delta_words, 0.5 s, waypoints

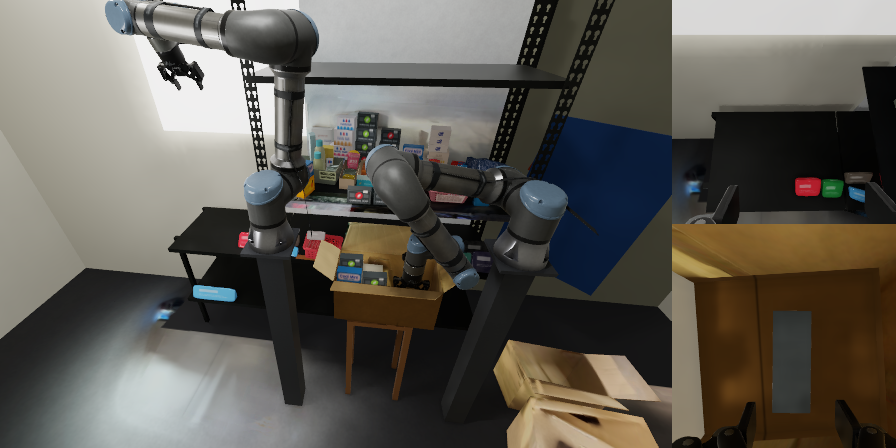R 294 945 876, 3 99 12, 98 0 -20, 60. L -550 217 1243, 8 88 47, 99 -2 -13, 87. Camera 629, 0 56 83, 100 0 0

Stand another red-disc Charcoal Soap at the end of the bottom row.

R right 6 down 61 away 27 cw 1 open 1 L right 0 tipaway 0 open 1
